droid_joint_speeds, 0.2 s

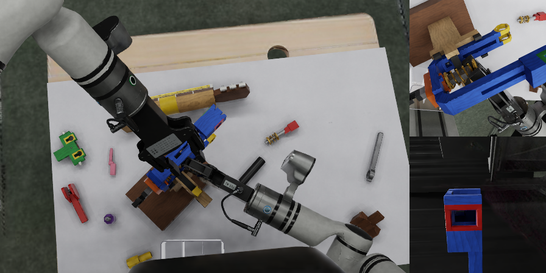R joints -4 126 -125 -38 153 64 -72, 264 43 216, 56 83 0, 0 0 -100, 27. L joints -67 -90 119 56 70 98 125, 245 32 340, -49 -44 -76, 33 -89 30, 38. Camera 147 14 1018, 19 -2 -98, -11 -99 0

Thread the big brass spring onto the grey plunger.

[-0.02, -0.02, -0.01, -0.07, -0.01, -0.05, 0.03, 0.35, 0.00, 0.00, 0.00, 0.00, 0.00, 0.00, 0.00, 0.39]
